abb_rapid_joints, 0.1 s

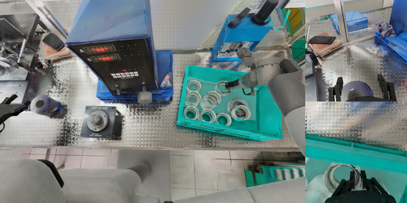R joints -43 112 17 -80 105 53 7, 440 -514 73, 25 1 -97, 3 -100 -1, 13. L joints 29 29 -58 -117 -28 36 -61, 359 438 186, 88 -36 -30, -38 -93 -1, 72. Camera 140 -199 735, 33 8 -94, 1 -100 -9
T_ROB_R: MoveAbsJ [-43.1,111.9,17.1,-80.4,105.4,52.6,6.8], vmax, fine, tool0;
T_ROB_R: g_MoveTo 12.5;
T_ROB_L: MoveAbsJ [29.0,28.5,-58.3,-117.1,-27.5,35.8,-61.2], vmax, fine, tool0;
T_ROB_L: g_MoveTo 72.4;

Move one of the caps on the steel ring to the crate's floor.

T_ROB_R: MoveAbsJ [-46.0,112.2,17.3,-80.2,106.0,50.3,6.6], vmax, fine, tool0;
T_ROB_R: g_MoveTo 0.0;
